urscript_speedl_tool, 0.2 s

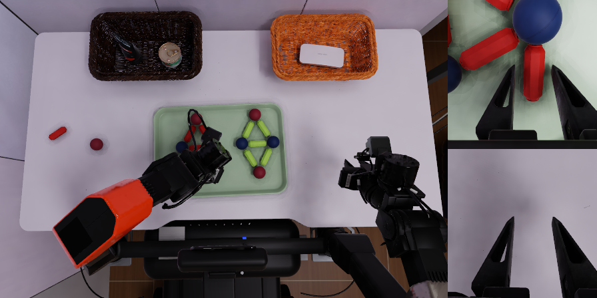R 329 752 79, 0 82 57, 100 0 0, 35. L -46 852 95, 15 94 30, 90 0 -44, 34. Camera 874, 0 99 15, 100 0 0

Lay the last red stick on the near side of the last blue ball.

speedl(in_tool([0.000, 0.000, 0.000, 0.00, 0.00, 0.00]), a=5) # right
rq_move(156) # right
speedl(in_tool([0.022, -0.001, -0.066, -0.10, 0.18, -0.04]), a=5) # left
rq_move(158) # left
